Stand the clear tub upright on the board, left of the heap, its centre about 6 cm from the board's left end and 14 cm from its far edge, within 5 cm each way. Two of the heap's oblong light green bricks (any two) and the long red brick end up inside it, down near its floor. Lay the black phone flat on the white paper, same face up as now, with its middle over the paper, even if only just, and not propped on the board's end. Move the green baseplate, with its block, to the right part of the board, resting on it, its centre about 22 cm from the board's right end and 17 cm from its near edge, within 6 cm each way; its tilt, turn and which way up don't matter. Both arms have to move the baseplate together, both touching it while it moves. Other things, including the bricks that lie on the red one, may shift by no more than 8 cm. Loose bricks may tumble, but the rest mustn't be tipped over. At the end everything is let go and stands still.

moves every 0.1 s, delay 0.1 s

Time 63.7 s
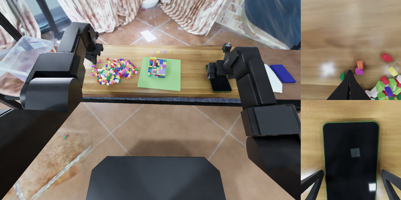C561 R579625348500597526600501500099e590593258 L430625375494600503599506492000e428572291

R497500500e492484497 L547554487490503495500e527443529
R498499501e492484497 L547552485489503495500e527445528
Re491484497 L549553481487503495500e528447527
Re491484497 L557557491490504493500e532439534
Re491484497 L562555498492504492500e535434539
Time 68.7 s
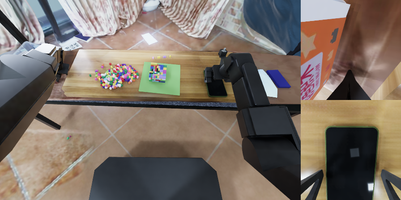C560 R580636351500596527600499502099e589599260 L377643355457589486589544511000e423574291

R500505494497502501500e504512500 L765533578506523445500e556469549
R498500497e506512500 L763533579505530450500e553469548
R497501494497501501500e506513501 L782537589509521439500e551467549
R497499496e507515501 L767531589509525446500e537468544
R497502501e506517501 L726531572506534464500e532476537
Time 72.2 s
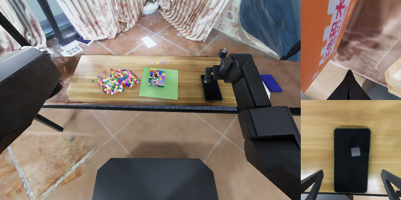C560 R582633351499597524600501500099e593595261 L377639347472593476592533520000e436569299

R500458502e490440497 L499446512504498502500e476434492
R501464503e489444497 L500453511503498501500e473439489
R500463504e487440497 L501454511503498500500e469439486
R500467503e487444497 L501460511503499500500e468444485
R500470504e486447497 L501463511504499501500e468447485
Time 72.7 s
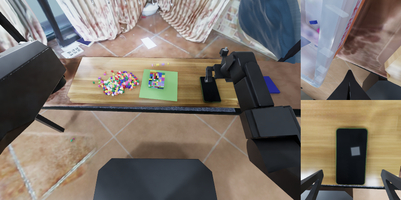C560 R579630352499597524600501500099e592594262 L373635347471593476592534521000e436566302

R501467504e486443497 L501459511503499501500e469443485
R500470503e486446497 L500461509e469445485
R501466503e486442497 L502459511e469441485
R500469503e486445497 L503462511503500500500e469444485
R501465504e486441497 L502458511504499499500e469441485
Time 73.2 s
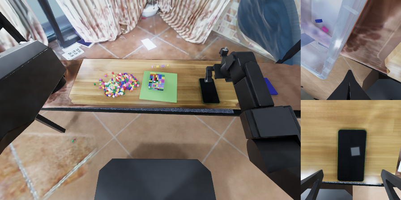C560 R576628351499597524600501501099e590592262 L370633345471592476591535522000e433565300

R501468503e486444497 L501460511503499500500e468443485
R501471504e486447497 L499462510503499501500e468447485
R501467503e486443497 L501458512503500500500e468443485
R500470502e486446497 L500461510e469445485
R501466503e486442497 L499457509503499501500e469442485
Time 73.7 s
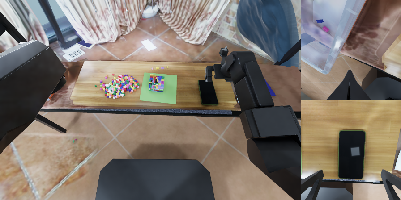C560 R577630351499597525600501501099e590595261 L372636347472593477592533521000e434567301

R500469503e486445497 L499460510503499501500e469444485
R501472503e486448497 L498463509502498502500e468448485
R501475503e486451497 L500467510e468451485
R500478502e487454497 L500469510e469453485
R502481501e488456497 L499472506e471455486
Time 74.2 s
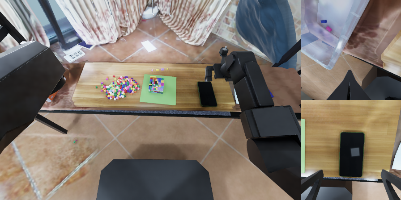C560 R580628352499597526600500502099e593592262 L375634348471593477592534522000e436565301

R502483499e488459497 L497471506e473456488
R500482500e488462497 L499473506e475458489
R498483500e489465497 L501477505e477461490
R499484500e491467498 L501480503e479465490
R500484499e493469498 L502483501e481468491
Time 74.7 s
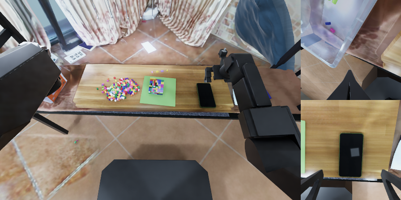C560 R577629349499597526600500502099e589591259 L371633345470593478591535524000e431564295

R501483500e494471498 L500484498e485471492
R500483499e495474498 L502484500e488472494
R499484499e496476498 L501482502e490474496
R500485499e497478498 L504482506504499497500e493477497
R500486498e498481498 L500480504e497479499
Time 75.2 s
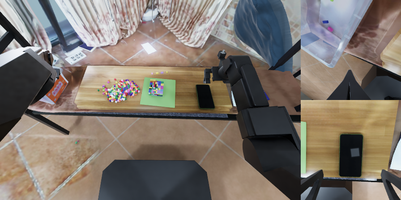C561 R579633352499597526600500502099e590593261 L374638346472593478591533523000e429566295

R500488498e499484498 L498482502e498481500
R500490498e499486498 L499485501e498484500
R500493498e499489498 L498488501e499487500
R500495498 L498491501e498490500
R500498498 L498493501
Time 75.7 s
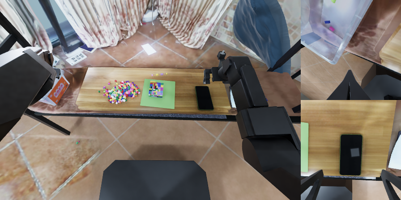C560 R583634351499597526600500502099e594594260 L379639346474594479592531524000e433567295

L495495499499500503500
L498497501e497496500
L498496504
L500497504
L498496504
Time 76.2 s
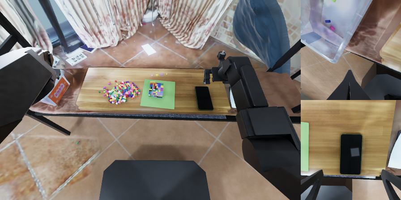C560 R583635351499597526600500502099e594594260 L378640346471593478592533522000e433568295

L498497501
L497497501
L498497501
L498497501
L500498501
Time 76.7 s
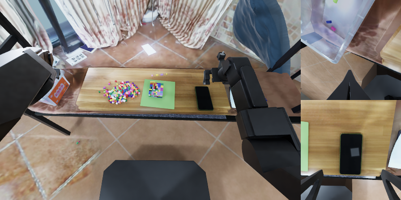C560 R583635351499597526600500502099e594595260 L378640346471593478591534523000e433567295

L500498501
L500498501
L500498502
hold
hold
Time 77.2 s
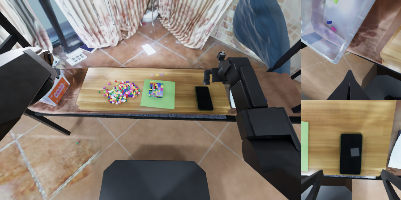C560 R583636351499597526600500502099e594595260 L378640346471593479591534523000e433567295

hold
hold
Le500499500
L499500499e500500500
L499500498e499500499
L497500496500499499500e498502497
